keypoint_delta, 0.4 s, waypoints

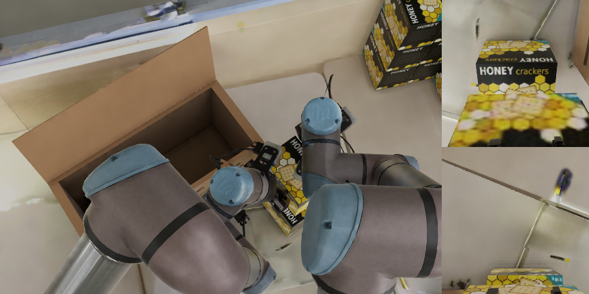R 231 1345 480, 12 99 8, 57 0 -82, 44. L 135 1357 409, 39 88 27, -57 0 82, 44. Camera 1683, 0 94 35, 100 0 0

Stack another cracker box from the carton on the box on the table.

R506589495501501496497501503 L509587497499498505504498497
